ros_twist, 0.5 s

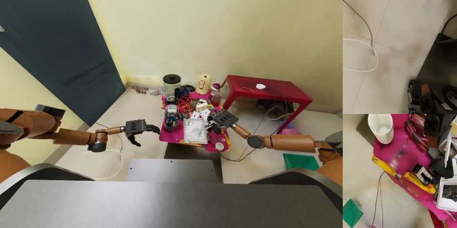R 596 -370 86, 0 0 -100, -99 15 0, 83, tips -95 -67 155, -127 -154 153, -103 -173 150, -37 -90 42, -19 -109 34. L 467 227 59, -31 -14 -94, 77 -61 -16, 148, tips -95 49 166, -180 205 118, -156 228 114, -37 90 39, -18 109 34. Base. Camera 97 -2 792, 67 1 -74, 2 -100 0

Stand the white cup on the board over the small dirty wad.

right_twist: {linear: {x: -0.004, y: -0.004, z: -0.039}, angular: {x: 0.01, y: 0.00, z: 0.00}}
right_gripper: {position: 0.082}
right_thumb: {thumb_x: 0.000, thumb_y: 0.000, thumb_z: 0.000}
right_index: {index_x: 0.000, index_y: 0.000, index_z: 0.000}
right_middle: {middle_x: 0.000, middle_y: 0.000, middle_z: 0.000}
right_ring: {ring_x: 0.000, ring_y: 0.000, ring_z: 0.000}
right_little: {little_x: 0.000, little_y: 0.000, little_z: 0.000}
left_twist: {linear: {x: 0.000, y: 0.000, z: 0.000}, angular: {x: 0.00, y: 0.00, z: 0.00}}
left_gripper: {position: 0.148}
left_thumb: {thumb_x: 0.000, thumb_y: 0.000, thumb_z: 0.000}
left_index: {index_x: 0.000, index_y: 0.000, index_z: 0.000}
left_middle: {middle_x: 0.000, middle_y: 0.000, middle_z: 0.000}
left_ring: {ring_x: 0.000, ring_y: 0.000, ring_z: 0.000}
left_little: {little_x: 0.000, little_y: 0.000, little_z: 0.000}
cmd_vel: {linear: {x: 0.000, y: 0.000}, angular: {z: 0.000}}
